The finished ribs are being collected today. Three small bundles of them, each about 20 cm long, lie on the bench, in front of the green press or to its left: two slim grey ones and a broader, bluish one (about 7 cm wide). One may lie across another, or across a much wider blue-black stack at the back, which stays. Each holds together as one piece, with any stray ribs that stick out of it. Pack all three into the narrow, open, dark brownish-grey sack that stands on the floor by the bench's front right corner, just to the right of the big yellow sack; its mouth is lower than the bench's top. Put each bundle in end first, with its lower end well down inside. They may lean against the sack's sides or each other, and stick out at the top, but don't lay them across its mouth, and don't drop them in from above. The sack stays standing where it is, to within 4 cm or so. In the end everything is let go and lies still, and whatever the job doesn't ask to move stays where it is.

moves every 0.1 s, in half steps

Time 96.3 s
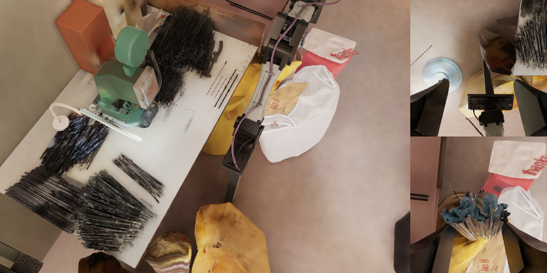C564 R602752511526562574593505463061 L401701258458588521545500589087

R517448583556498490490
R516444582556498490490
R513452577554496489490
R510458574551496489490
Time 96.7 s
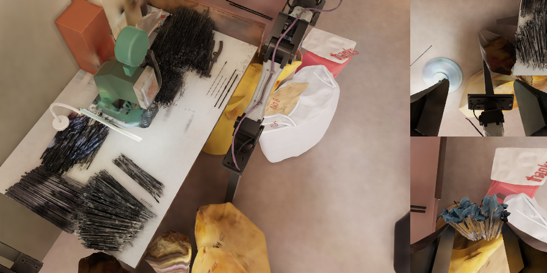C564 R603758516527557578592507462061 L401701258458588521545500589087

R506476567546496489490
R502492562542496490490
R498504556537496491490
R495508552536496492490
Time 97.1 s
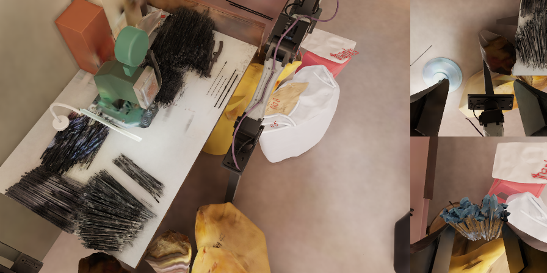C564 R603771516527557577592509461061 L401701258458588521545500589087

R498494553536496492490
R496492554536496489490
R498492556536496489490
R496490557536496489490
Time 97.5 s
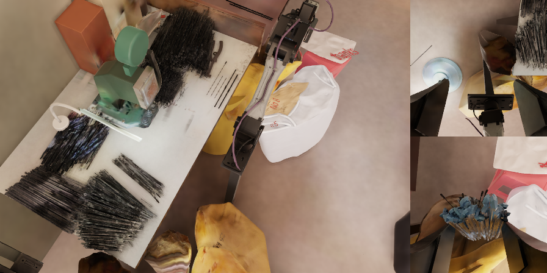C564 R603783516526560576592509461061 L401701258458588521545500589087

R492500555533496491490
R490508551531496492490
R490514551530498494490
R494490551531498492490
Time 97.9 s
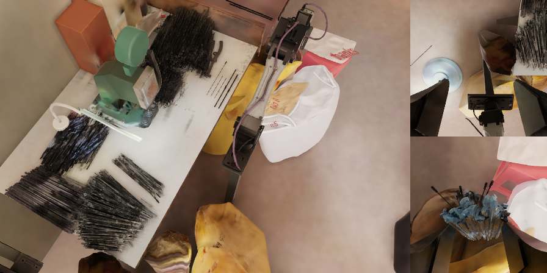C564 R600795516524562575592510462061 L401701258458588521545500589087

R495498545529498492490
R499508540524498493490
R497524537521500495490
R497520534519500496490
